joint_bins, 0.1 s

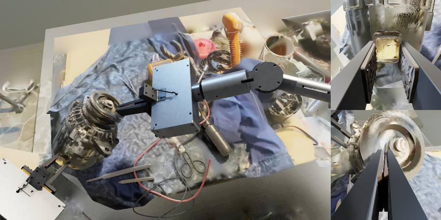R joints 144 -105 -126 -50 88 29 -58, 478 204 165, 23 88 -41, 97 -26 -1, 0. L joints 99 60 -52 -97 55 6 -71, 419 371 99, 67 -46 -58, -72 -60 -35, 20. Camera 196 187 647, 47 -13 -87, -26 -97 0

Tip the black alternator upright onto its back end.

127 129 127 124 126 129 133 0 131 133 123 130 127 123 134 0
